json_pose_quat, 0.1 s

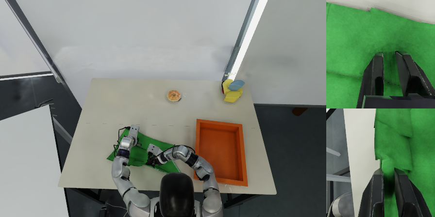R 243 143 93, -9 77 -63, 90 -21 -38, 12. L 407 235 19, 50 -12 -86, -22 -98 1, 15. Camera -82 47 1122, 55 2 -84, 5 -100 0
{"right": {"position": [0.243, 0.143, 0.093], "rotation": [0.384, -0.752, -0.500, -0.193], "gripper": 0.012}, "left": {"position": [0.407, 0.235, 0.019], "rotation": [0.032, 0.958, -0.105, 0.264], "gripper": 0.015}}

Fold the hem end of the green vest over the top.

{"right": {"position": [0.268, 0.138, 0.096], "rotation": [0.409, -0.758, -0.477, -0.175], "gripper": 0.000}, "left": {"position": [0.405, 0.232, 0.015], "rotation": [0.031, 0.960, -0.109, 0.256], "gripper": 0.014}}
